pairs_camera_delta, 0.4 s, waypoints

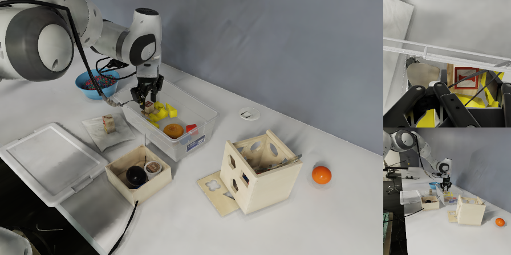R -162 -91 1061, -9 71 70, 62 -50 60, 52. Camera 661, -1 -76 -64

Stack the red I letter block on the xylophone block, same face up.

position x=+0 y=+1 z=+0 rotation rx=+0.0 ry=+0.0 rz=+0.0 grip=-40
